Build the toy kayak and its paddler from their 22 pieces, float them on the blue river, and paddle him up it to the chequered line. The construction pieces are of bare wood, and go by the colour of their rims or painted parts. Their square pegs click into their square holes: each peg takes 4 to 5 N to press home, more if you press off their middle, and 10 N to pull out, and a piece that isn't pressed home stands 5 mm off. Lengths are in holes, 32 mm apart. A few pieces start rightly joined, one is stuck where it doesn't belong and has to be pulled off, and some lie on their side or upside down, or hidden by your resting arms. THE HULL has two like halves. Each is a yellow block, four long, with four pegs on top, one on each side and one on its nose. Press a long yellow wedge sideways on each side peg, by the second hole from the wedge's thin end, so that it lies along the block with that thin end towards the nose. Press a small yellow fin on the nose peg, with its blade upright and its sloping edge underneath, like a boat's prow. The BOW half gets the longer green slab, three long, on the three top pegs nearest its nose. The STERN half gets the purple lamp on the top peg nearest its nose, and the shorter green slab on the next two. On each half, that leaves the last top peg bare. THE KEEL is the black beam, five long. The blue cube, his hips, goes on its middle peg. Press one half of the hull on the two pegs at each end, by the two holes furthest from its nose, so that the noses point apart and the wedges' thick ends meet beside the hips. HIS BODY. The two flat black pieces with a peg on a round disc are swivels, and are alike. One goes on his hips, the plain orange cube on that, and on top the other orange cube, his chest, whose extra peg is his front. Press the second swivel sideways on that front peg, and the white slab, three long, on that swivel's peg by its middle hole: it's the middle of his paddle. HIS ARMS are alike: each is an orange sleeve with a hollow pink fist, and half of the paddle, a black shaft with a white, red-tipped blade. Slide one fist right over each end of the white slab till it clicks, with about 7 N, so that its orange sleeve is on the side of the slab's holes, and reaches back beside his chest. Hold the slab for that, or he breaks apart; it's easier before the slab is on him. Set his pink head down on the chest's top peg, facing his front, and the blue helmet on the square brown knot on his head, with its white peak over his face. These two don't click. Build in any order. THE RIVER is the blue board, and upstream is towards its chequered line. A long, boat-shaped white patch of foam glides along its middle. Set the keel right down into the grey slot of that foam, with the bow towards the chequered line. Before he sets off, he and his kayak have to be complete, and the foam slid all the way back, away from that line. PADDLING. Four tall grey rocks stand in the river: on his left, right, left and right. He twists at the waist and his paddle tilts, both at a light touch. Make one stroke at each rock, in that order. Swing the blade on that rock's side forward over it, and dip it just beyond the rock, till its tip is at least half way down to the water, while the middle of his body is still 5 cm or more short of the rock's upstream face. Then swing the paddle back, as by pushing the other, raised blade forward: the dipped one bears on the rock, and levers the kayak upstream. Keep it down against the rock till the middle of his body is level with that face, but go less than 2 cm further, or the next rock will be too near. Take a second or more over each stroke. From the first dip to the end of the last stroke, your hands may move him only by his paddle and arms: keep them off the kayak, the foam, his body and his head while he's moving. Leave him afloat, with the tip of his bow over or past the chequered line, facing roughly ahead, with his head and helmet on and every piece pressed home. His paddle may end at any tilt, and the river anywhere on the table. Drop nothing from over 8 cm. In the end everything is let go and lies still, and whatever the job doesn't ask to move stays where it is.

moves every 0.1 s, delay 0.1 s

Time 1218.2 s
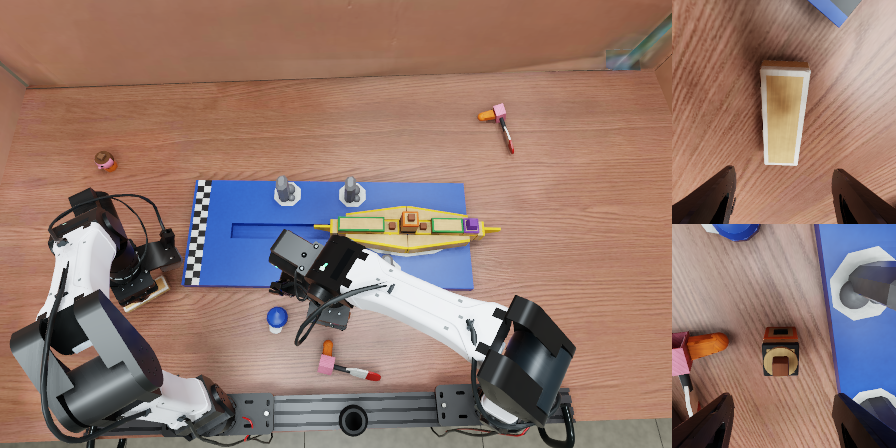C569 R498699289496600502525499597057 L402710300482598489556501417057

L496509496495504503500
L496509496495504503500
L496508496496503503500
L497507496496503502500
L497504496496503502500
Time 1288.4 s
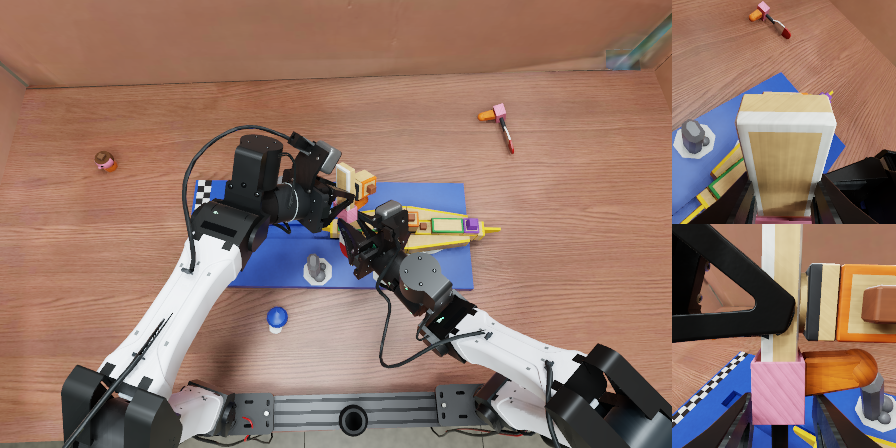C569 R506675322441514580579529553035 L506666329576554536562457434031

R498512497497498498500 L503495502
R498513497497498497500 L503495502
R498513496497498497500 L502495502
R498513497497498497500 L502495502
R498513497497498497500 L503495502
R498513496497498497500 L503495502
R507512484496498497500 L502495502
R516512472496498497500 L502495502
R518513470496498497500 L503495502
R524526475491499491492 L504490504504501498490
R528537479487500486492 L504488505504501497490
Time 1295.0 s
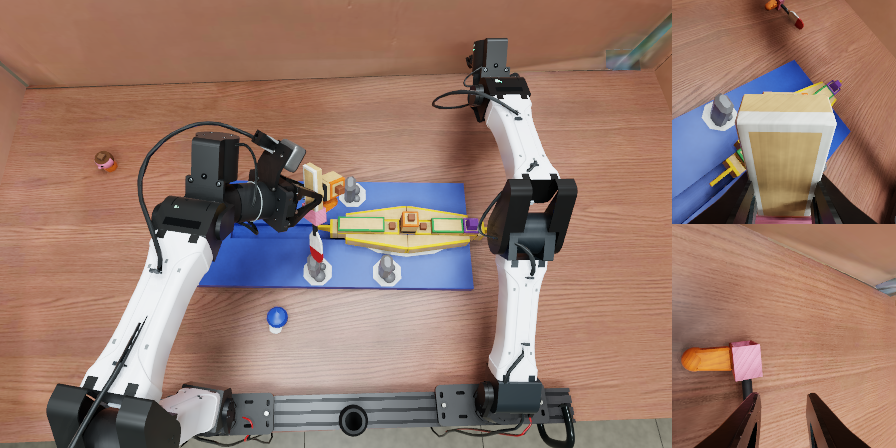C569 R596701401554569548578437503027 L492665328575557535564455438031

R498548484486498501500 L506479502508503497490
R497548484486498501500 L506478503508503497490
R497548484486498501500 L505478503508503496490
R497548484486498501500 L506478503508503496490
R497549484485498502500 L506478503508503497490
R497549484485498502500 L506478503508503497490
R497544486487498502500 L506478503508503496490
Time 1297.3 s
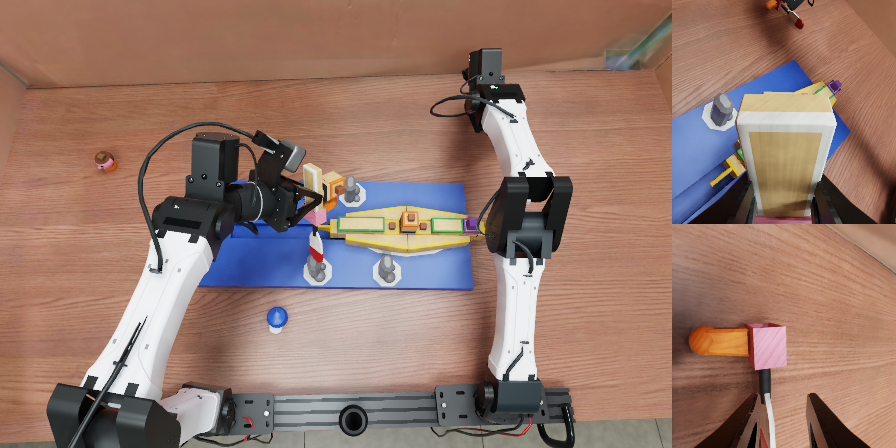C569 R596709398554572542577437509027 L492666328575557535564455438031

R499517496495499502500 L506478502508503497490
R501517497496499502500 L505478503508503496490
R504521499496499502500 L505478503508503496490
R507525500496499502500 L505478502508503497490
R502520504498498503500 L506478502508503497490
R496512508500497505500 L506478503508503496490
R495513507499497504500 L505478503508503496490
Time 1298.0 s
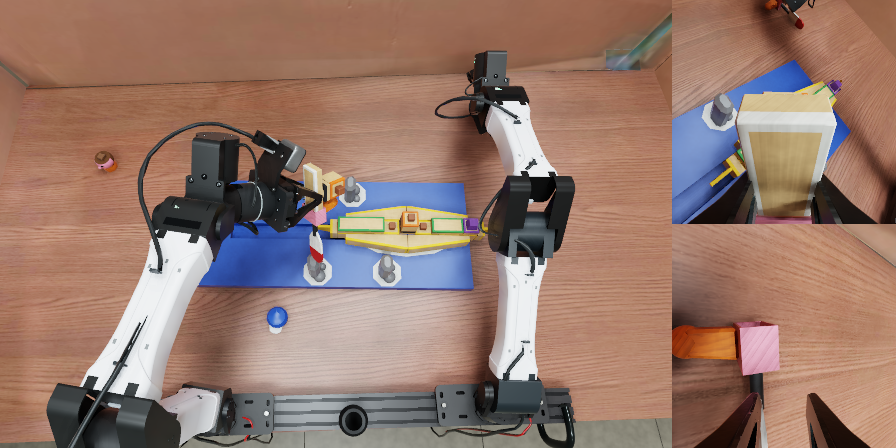C569 R599710399554573543578438507027 L492666328575557535564455438031

R498518504498498503500 L505478502508503497490
R501526500496498502500 L506478502508503497490
R502529498495498502500 L506478503508503496490
R502528496495499502500 L505478503508503496490
R500529494494499502500 L505478502508503497490
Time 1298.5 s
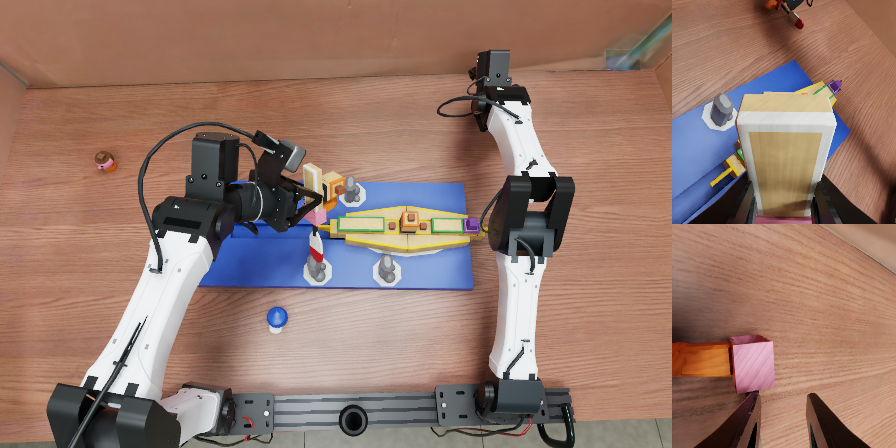C569 R600711401554572544578437506027 L492666328575557535564455438031

R499531493494499502500 L506478502508503497490
R500533492493499501500 L506478503508503497490
R500534491492499501500 L505478503508503496490
R500531492492499501500 L505478503508503496490
R499531491492499501500 L506478502508503497490
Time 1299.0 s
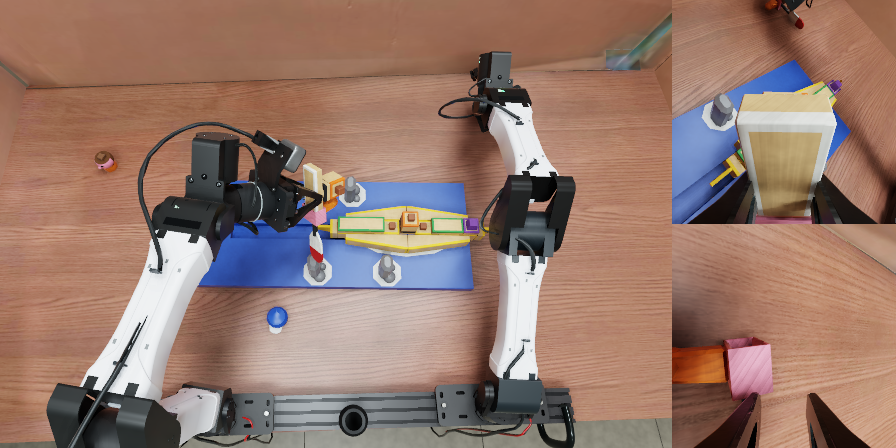C569 R601712401555571544578437506027 L492666328575557535564455438031

R498531492493498501500 L506478502508503497490
R498531492493498502500 L505478503508503497490
R498531490492499502500 L505478503508503496490
R497531489491499502500 L506478503508503496490
R496531490491498502500 L506478502508503497490
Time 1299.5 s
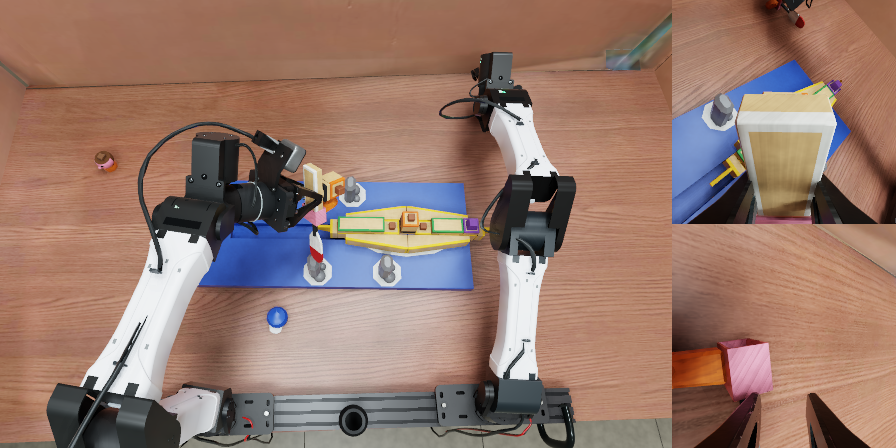C569 R602712401555570545577436505027 L492666328575557535564455438031

R496531490491498502500 L505478502508503497490
R496531490491498502500 L505478503508503497490
R496531490492499502500 L506478503508503496490
R496531490491499502500 L506478502508503496490
R496530490492499502500 L505478502508503497490
R496530491492498503500 L505478502508503497490
R495530491492498503500 L506478503508503496490
R495530491492498503500 L506478503508503496490
R495530491492498503500 L505478502508503497490
R495530491492498503500 L505479502508503497490
R495530491492498503500 L506478502508503496490
R496528492493499502500 L506478502508503496490
R496527492493499502500 L505478502507503497490
R495527493493499502500 L505479502507503497490
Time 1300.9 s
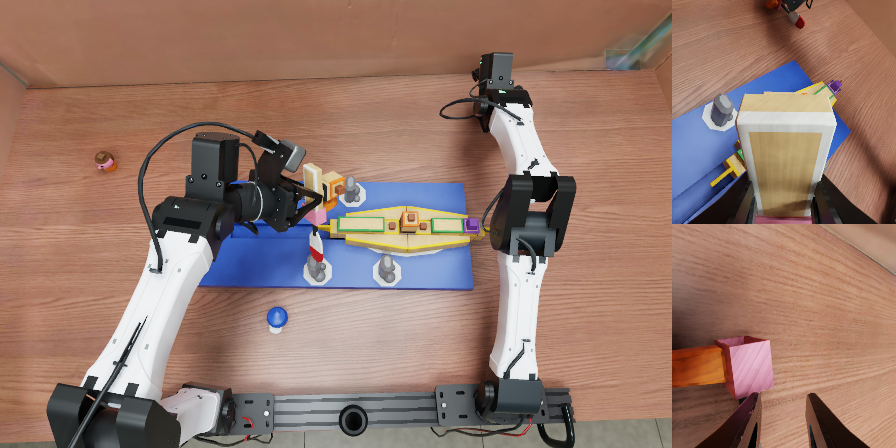C569 R602713401556570544577436505027 L492666328575557535564455438031

R495527493493498503500 L506478503508503496490
R495527493494498503500 L506477503508503496490
R494527493494498503500 L506478503508503496490
R493527493493498503500 L506478503508503496490
R494519495495498502500 L506478503508503497490
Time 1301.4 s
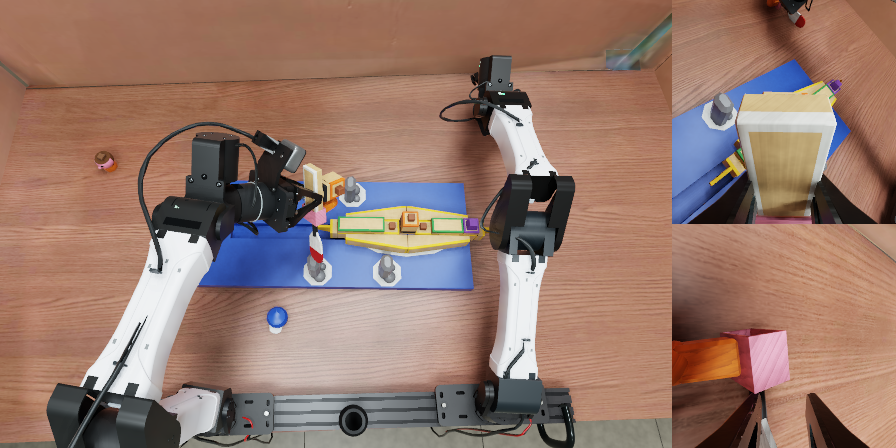C569 R602721398554575539578438511027 L492666328575557535564454438031

R496498502 L506478503508503497490
R496493503 L506478503508503496490
R496493503 L506478503508503496490
R496493503 L506478503508503496490
R496493503 L505478503508503497490
R496493503 L506478503508503497490
R496493503 L505479501507503497490
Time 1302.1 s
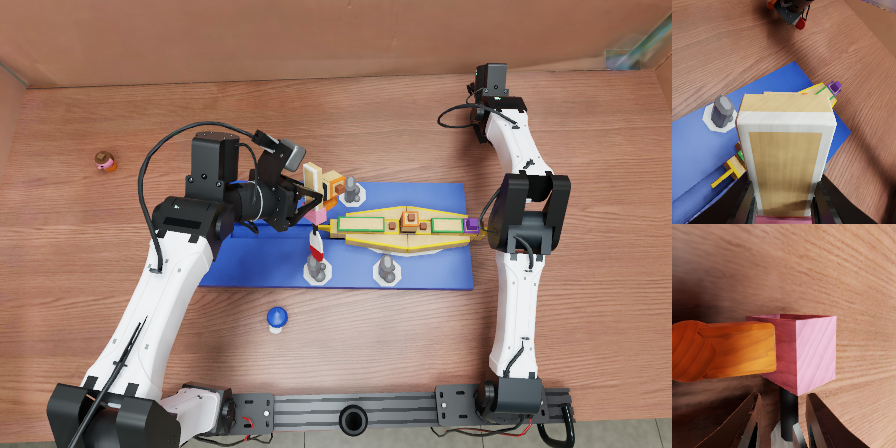C569 R602722398554575538578438511027 L492665328575557535564455437031

R497493503 L505479501507503497490
R498493503 L505479501507503497490
R497494503 L505480501507503497490
R497494503 L505480502507503497490
R498494503 L505482502506502497490
R498494502 L505483502505502497490
R498493503 L504484501505502497490
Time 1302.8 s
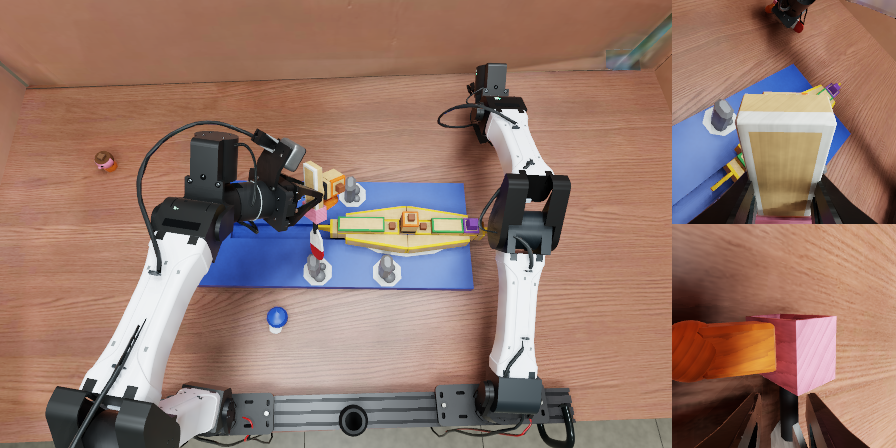C569 R602722398554575538578438511027 L492664328575555536563456436031

R498494502 L504484501504502497490
R498494502 L504484501504502498490
R498494502 L504485501504502498490
R498494502 L504485501504502498490
R498494502 L504485502504502498490
R498494502 L504485502504502498490
R499494502 L504485502504502498490
R499494502 L504485502504502498490
R499494502 L504485502504502498490
R498494502 L504488501504502498490
R498494502 L503492500502501498490
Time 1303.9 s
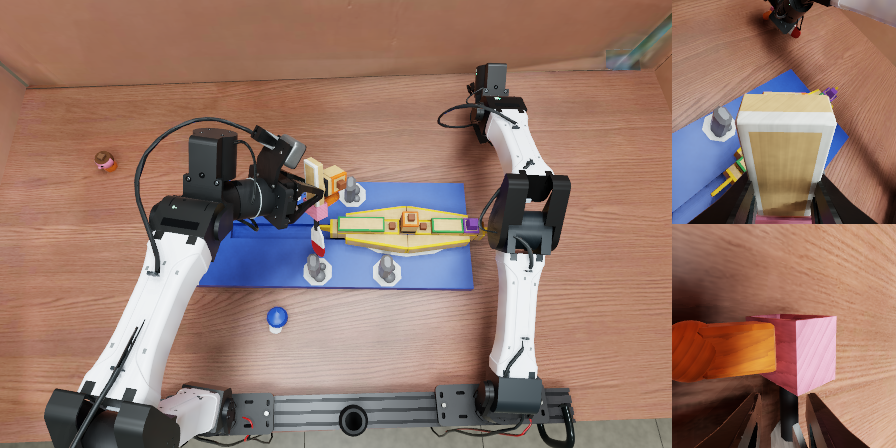C569 R602722398554575538578438511027 L493661329576554536562457434031

R499494502 L501495500
R499494502 L501495500
R499494502 L501496500
R498494502 L501496501
R498494502 L501496501
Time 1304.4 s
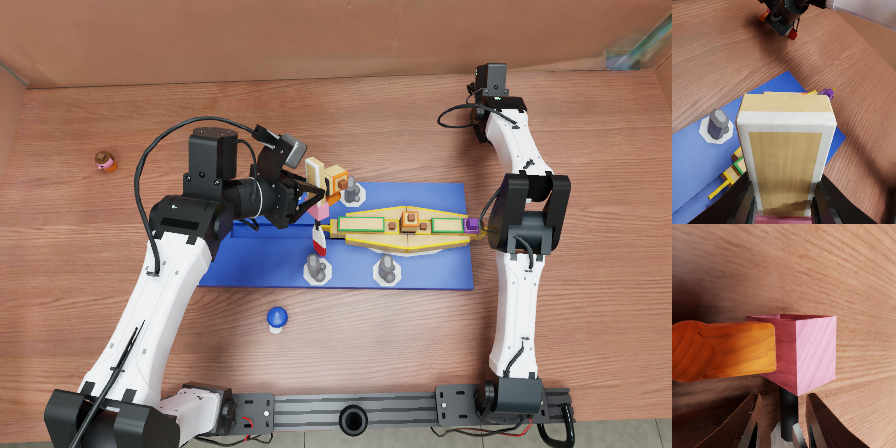C569 R602722398554575538578438511027 L494661328577553536561456434031

R499494502 L500496500
R499494502 L500496501
R499494502 L500496501
R499494502 L500496501
R499494502 L500496501
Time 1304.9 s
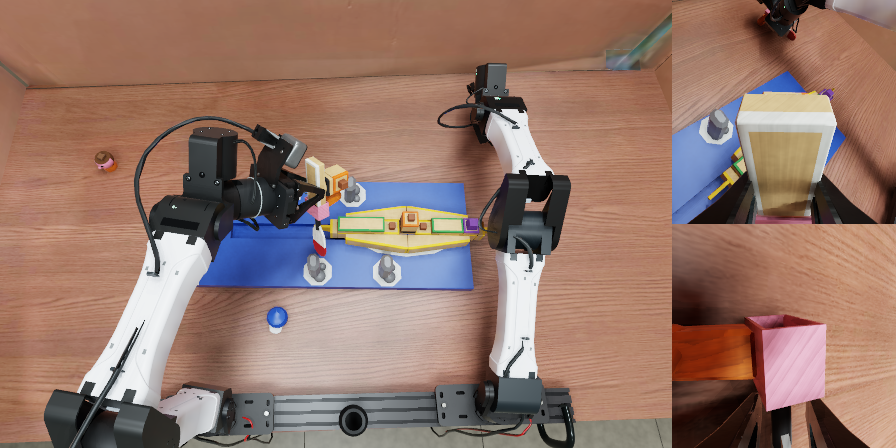C569 R602722398554575538578438511027 L494661328577553536561456434031

R499494502 L500496501
R499494502 L500497501
R499494502 L500497500
R499494502
R499494502
R499494502
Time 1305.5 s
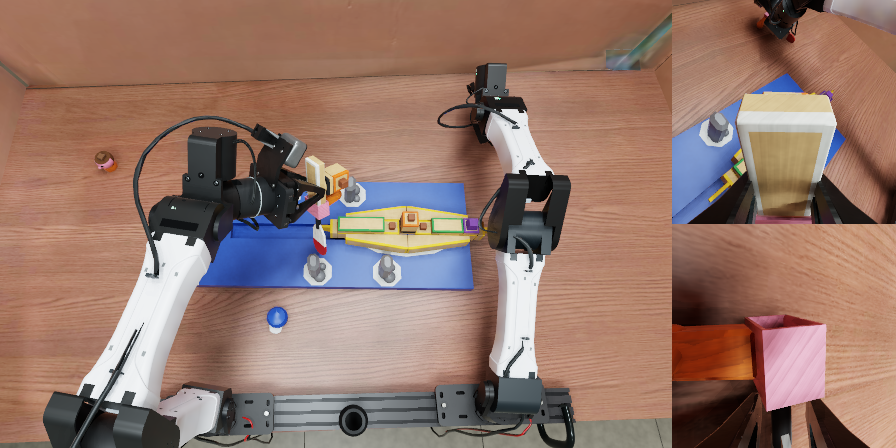C569 R602722398554575539578438511027 L494660328577552536561457433031

R499494501
R500494501
R500494501
R500494501
R500494501
R501494501
R501494501
R501494501
R500494501
R500494501
R500494501
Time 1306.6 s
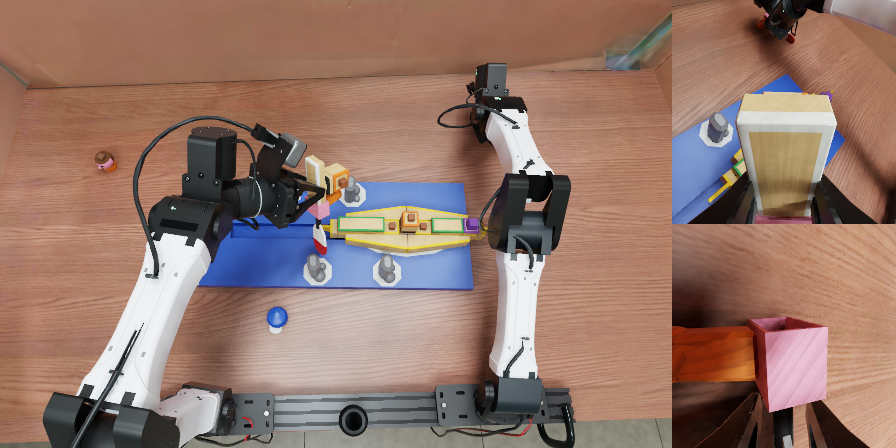C569 R602722398553575539578439512027 L494660328577552537561457433031

R500494501
R501494501
R501494501
R500494501
R500494501
R500494501
R501494501
R501494501
R501495501
R500495501
R500494501
R500494501
R501494501
R501494501501501500473
R501495501501501500473
R502494500501501499492
R502494500501501499492
R502495500501501499492
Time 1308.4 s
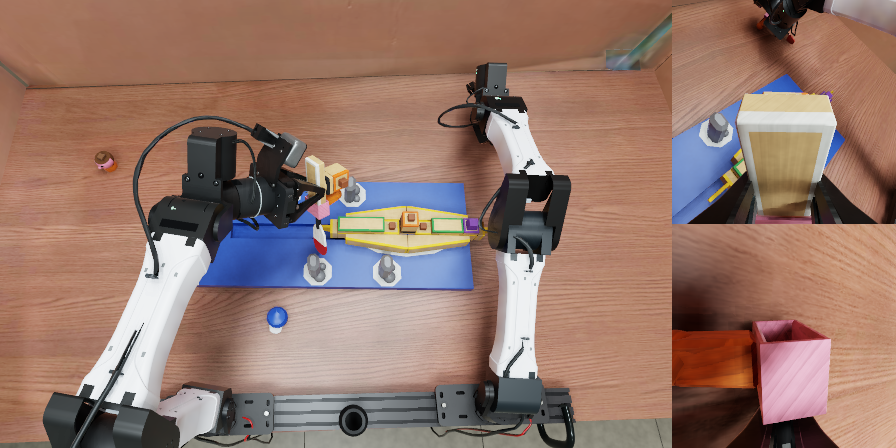C569 R601722398553575539578439512009 L494660328577552537561457433031

R502495500
R502495500
R502495500
R501495500
R501495500
R501495500
R501495500
R501495500
R501495500
R501495501
R502495501
R502495501
R501495501
R501495501
R501495501
R501495501
R501495501
R501495501
R501495501
R502495501
R501495501
R501495501
R501495501
R501495501
R501495501
R501480501 L498505495498498505490
R501465501 L496509490495496510490
R501457504503501499492 L495510489495495512490
R494447506510496498492 L492509491496493515490
R487445502513491496492 L490509491496492518490
R486457497508491496492 L491505495498493515490
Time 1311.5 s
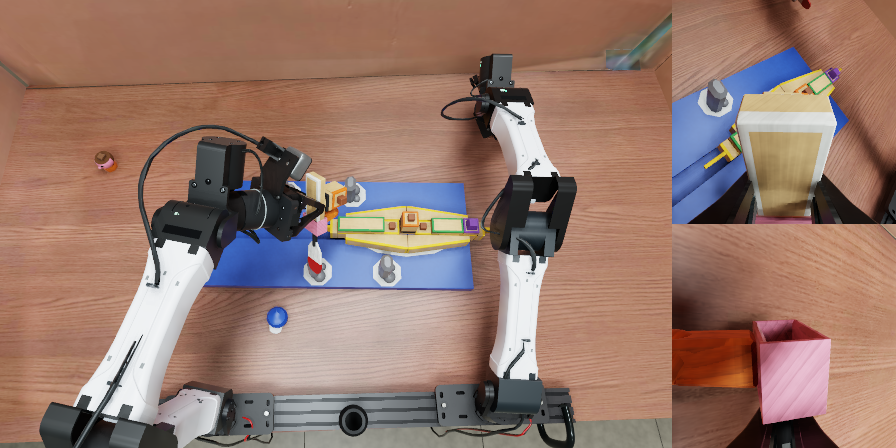C569 R601710397553573543578438510009 L493665321568566532569458441031

R477469491506486494492 L490505496499491516490
R469483487507482492492 L488508493497490518490
R463489480506478491492 L487511489494489521490
R461484480506477490492 L485510490494488522490
R462480481507476489492 L484511491495487522490
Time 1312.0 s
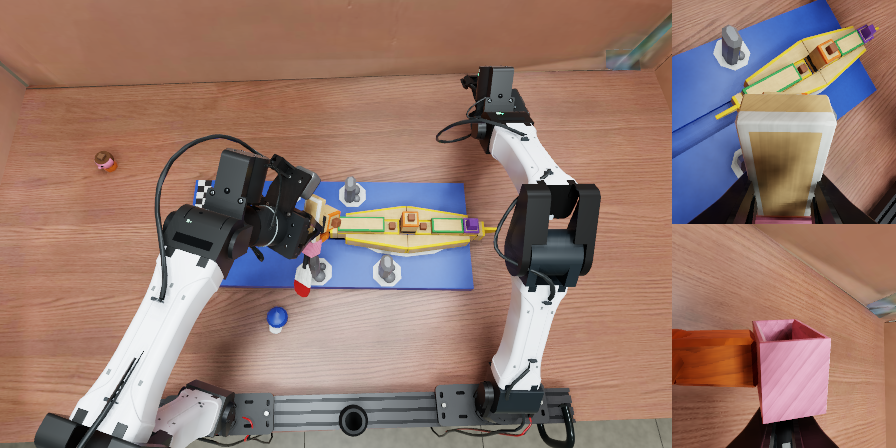C569 R591698392547560565571430513009 L490670313550582528580469449031

R463481481508476489492 L484512491495486523490
R462485481507476489492 L483512491495486523490
R461488482507476488492 L483512492495486523490
R461489482507476488492 L484513496494486524490
R460488482508476488492 L486516498492486526490
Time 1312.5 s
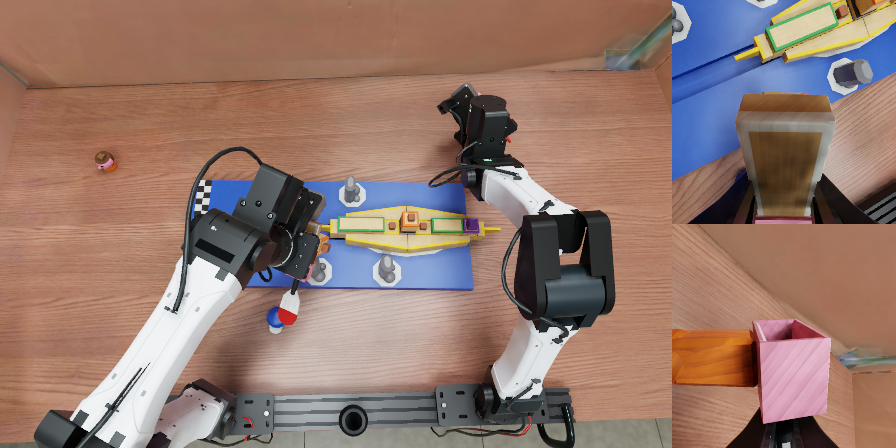C569 R576688383530539587556419517009 L487675304521596520591488461031

R460488482508476488492 L489511504495489519490
R459488482509476488492 L491506508500492512490
R459489482509476488492 L490501506503494507490
R459490482509476488492 L490501502504496505490
R458491481509476488492 L492501501503497504490
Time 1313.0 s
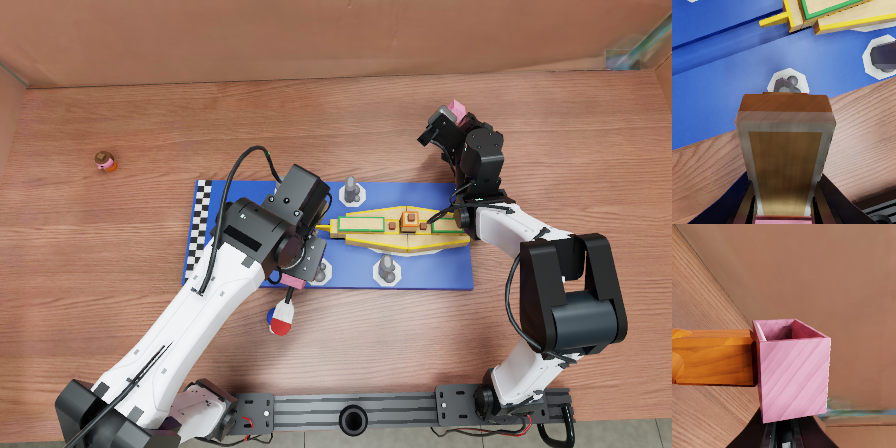C569 R563681376508521598541410516009 L485677304511598518594495467031

R458490481510475488492 L492501500502498504490
R457490481510475488492 L493503501501498505490
R457491481511475488492 L493504501501498505490
R456491480511475488492 L493504501501498505490
R456492479511476488492 L493504501501498505490
